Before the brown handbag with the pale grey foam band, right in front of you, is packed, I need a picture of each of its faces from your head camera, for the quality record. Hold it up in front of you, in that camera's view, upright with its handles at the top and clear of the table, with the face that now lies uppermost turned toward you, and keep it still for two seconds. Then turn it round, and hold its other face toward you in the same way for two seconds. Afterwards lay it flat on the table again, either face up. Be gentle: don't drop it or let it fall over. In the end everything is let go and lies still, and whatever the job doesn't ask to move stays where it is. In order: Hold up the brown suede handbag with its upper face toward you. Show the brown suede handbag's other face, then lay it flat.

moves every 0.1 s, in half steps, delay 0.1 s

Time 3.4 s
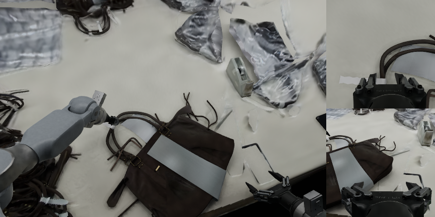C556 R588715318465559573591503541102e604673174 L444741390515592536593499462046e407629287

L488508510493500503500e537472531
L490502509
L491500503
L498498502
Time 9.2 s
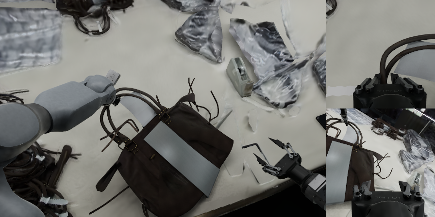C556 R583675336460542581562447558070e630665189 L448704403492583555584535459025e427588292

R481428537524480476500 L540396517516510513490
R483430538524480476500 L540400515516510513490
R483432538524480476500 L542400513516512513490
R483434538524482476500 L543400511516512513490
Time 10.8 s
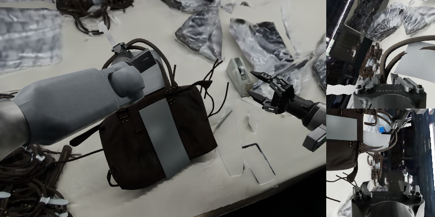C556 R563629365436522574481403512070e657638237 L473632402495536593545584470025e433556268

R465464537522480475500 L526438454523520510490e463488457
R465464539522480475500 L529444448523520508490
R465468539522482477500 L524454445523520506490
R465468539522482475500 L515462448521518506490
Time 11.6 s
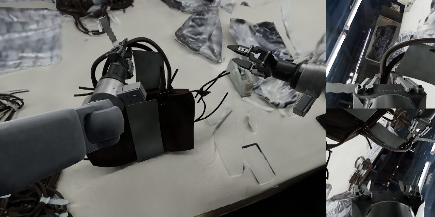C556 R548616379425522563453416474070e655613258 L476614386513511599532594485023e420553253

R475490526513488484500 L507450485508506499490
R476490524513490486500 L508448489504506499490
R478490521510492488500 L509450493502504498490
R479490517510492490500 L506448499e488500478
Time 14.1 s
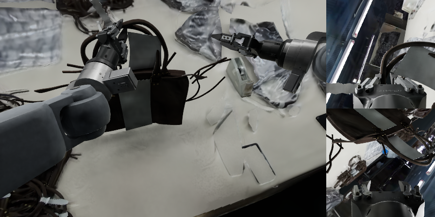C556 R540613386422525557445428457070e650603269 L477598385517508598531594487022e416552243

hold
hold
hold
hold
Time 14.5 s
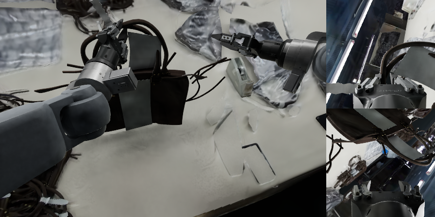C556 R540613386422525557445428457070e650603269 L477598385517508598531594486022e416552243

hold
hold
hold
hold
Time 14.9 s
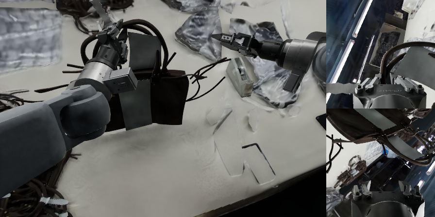C556 R540613386422525557445428457070e650603269 L477598385517508598531594486022e416552243

hold
hold
hold
hold
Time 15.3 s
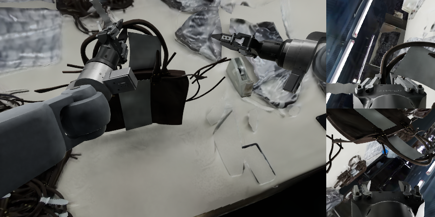C556 R540613386422525557445428457070e650603269 L477598385517508598531594486022e416552243

hold
hold
hold
hold
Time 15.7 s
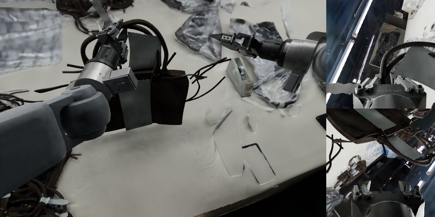C556 R540613386422525557445428457070e650603269 L477598385517508598531594486022e416552243

hold
hold
R495496491500498500500 L501500496500504500490
R491494484500496500500 L501500492500506500490
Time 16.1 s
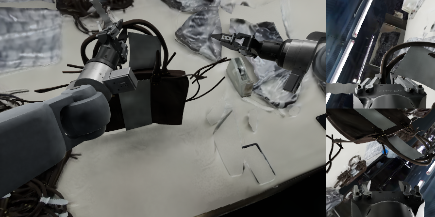C556 R540613385422526556446428457070e650602268 L477598385519508598531594486022e415553242

R482488475500490500500 L500502488500512500490
R475482467500488500500 L503504484500516500490
R468478460500484500500 L501504480500522500490
R462476451502480498500 L506504477500526500490
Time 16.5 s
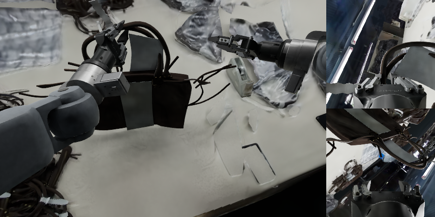C556 R535611379417526549450427453070e650602269 L479598382531508595529594483022e410555239

R457474444502478498500 L502504474498530500490
R452472439500476498500 L505502470500534500490
R450472439500474500500 L501500472500534500490e445550480
R453472443502472500500 L503500472500534500490e447550487
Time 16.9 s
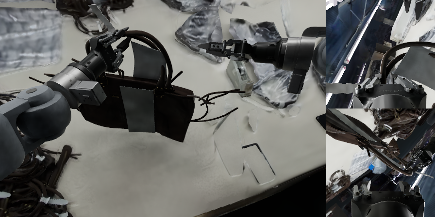C556 R524605364409526531460428444070e648598271 L482599374556508582522594475022e400563234

R456478448500472498500e479462515 L503500472498536498490
R457482452500474498500e477456516 L505498470498536498490
R461486457500474498500 L500502474500536500490
R460488459500474498500 L500502474500536500490
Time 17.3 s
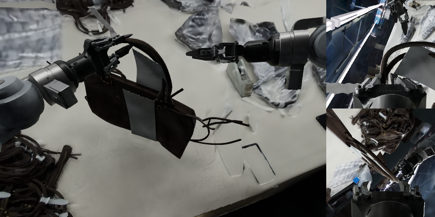C556 R515601353404527512472428436070e642589275 L485599367578509563514594470022e393572236

R461490465500474498500 L502500474500536498490e473548528
R465494466500474498500 L504496474500536498490e472554536
R470498473501476496500 L504496474500534498490
R470500477501476496500e438432520 L506494475500534498490
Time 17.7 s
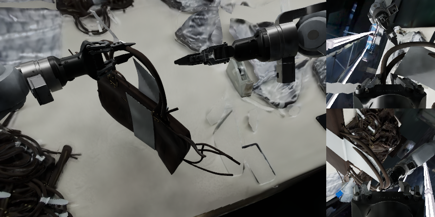C556 R507599345404527492486428432070e633579279 L488600360592509539504594467022e388585244

R473500481501476496500e439444524 L506494477498534498490e451644559
R476502488503478496500 L499490480499530496490e461660564
R479502492500482498500 L502482478501528494490e485638564
R481504491498482500500e453474524 L502482478501528494490e501618563
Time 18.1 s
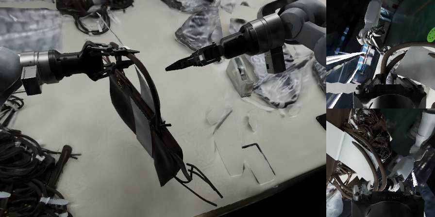C556 R502599342407528478495428431070e624571283 L489601355598511520497594466022e385603254

R485504493500484500500e450470518 L501488484501522494490
R488508500502488498500 L505486485501520496490
R489506502502490498500 L507488483501518496490
R492504501500492498500 L506492487501514496490
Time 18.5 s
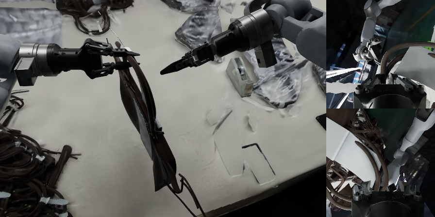C556 R499600340410529467502428431070e615567288 L490600352599509504492594467022e387619264

R494502499500494500500e467478504 L504492489498510498490
R494502499500496500500e467476501 L504492489498508498490
R499506504 L504494490e508518512
L503496492e505514507
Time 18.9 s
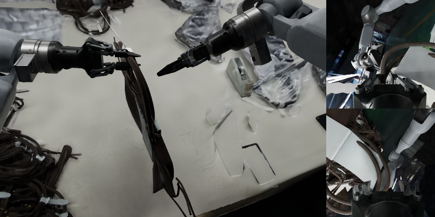C556 R498600339411529465504427432070e612565289 L490600351600508500492594467022e389623268

L505496495
L505496495
L503496494
L503496492
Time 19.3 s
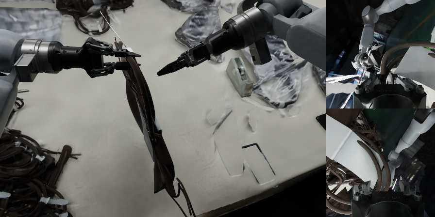C556 R498600339411529465504428431070e612565289 L490600351600508500492594467022e389624268

L503496494
L503496496
hold
hold
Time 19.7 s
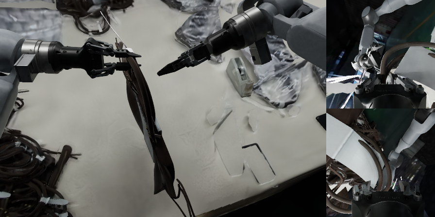C556 R499600340411529465504428431070e611565289 L490599350600508499492594467022e389624268

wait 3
R490502496502496500500
R481506493502492500500
R466512486500490500500
R460516483498488500500
R459514481498490500500
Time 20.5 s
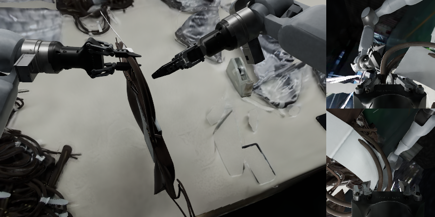C556 R493601337413529459509428431070e607565292 L490599350600508499492594467022e389624268

R458516483500494500500e467492513
R465514482e473490504
R470516483
R478510486
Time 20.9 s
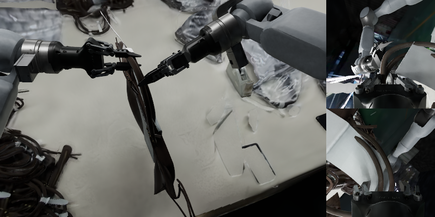C556 R486604334414529457510428431070e602564294 L490599350600508499492594467022e389624268

R482508487
R489502492500498500460
R495500495500498500460
R498500498500500500460
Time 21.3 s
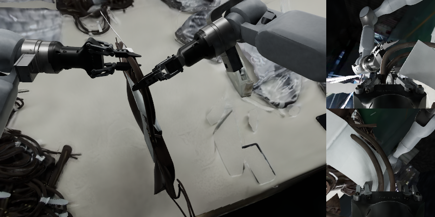C556 R484605333414529457510429431043e601563294 L491599350600508499492594467022e389624268

R498498498500500500460
R496500497498500500460
R496500497498500500460
hold
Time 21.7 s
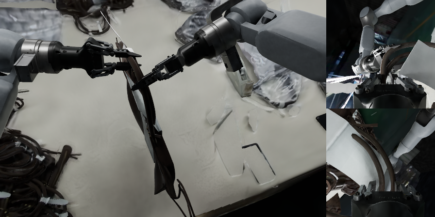C556 R484605333414529458510429431042e601563294 L490599350600508499492594467022e389624268

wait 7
L500502500500500500534
L500502500500500500534
L500502500500500500528
R502494500 L500512500499500504511
R502494502 L500512500
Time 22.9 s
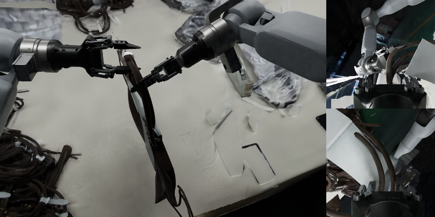C556 R484606333415530457510428431042e601563294 L491598350600507499493594468054e389624268

R502494502 L500508500
R502496502 L500506502
R502496500 L500506502
L480502501500494500500
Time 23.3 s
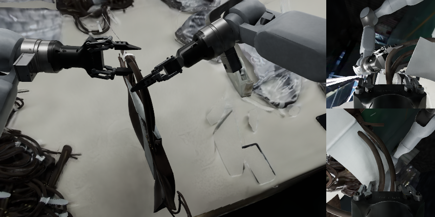C556 R484605333415529457510428431041e601563294 L490599350600508500493594467054e388624265

L462500500500488500500
R498498512500508500490 L432498493500480500500
R498496524498516500490 L416496484500474500500e461530420
R500496538496528499490 L419496478500474500500e463534417
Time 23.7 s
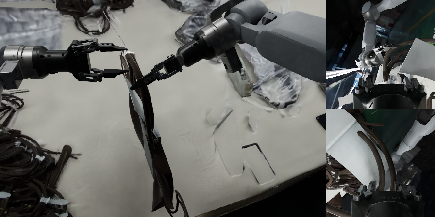C556 R484605336412529462506428431041e602562292 L477599350599508514497594466054e383625256

R500498547494536497490e501464456 L436496473500478498500
R502498545494536497490e494456450 L445500468502480500500
R500502545497538495490 L445504466502482502500
R500502547495538495490 L451504463500484500500e484506418
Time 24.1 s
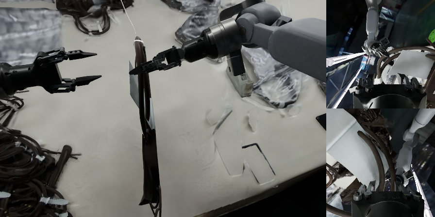C556 R483604347405529487486425435041e602556284 L464598344595508529502594467054e377628238

R501502543495536495490 L453506464500482500500e488504415
R501500543495536495490 L458506462500482500500
R501502543495538495490 L460504459500484500500
R499502542497538495490 L464508459500486500500
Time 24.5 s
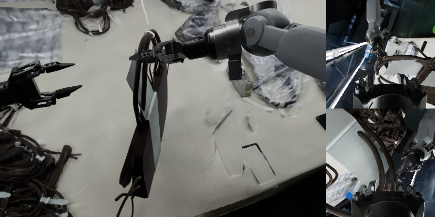C556 R484603357406531512467423446041e600550276 L453599337591508542507594467054e375626220

R501502543497536495490 L464508459500488500500
R503502543495536495490 L469510458500488502500
R501502541495538495490 L470510460500488500500
R501502541497538495490e484486475 L474508461500490500500
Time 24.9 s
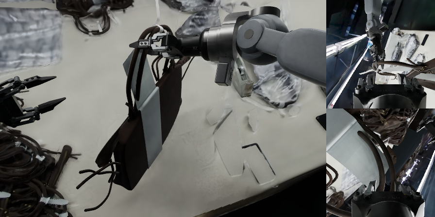C556 R484603368415534540451422463041e594545268 L445601328586507551511594469054e377620201

R501502541497538495490e490492486 L476510463498490500500
R500498538496536497490 L477508466500490500500
R496496534496534497490 L481510466500490500500
R500498538497536495490e478494500 L483508469498492500500
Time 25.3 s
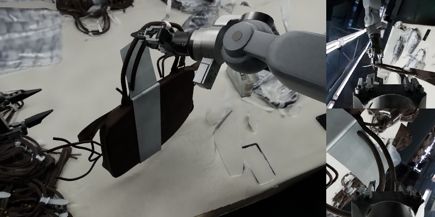C556 R485603376428537558442421479041e590542265 L440602322582507557513594469054e381617189

R500498538497536495490e484500511 L485506471500494500500
R496496538494536497490 L486504473500494500500e516514464
R496496538494536497490 L488506476500494500500e514522468
R498496538497534495490e471506528 L491502480
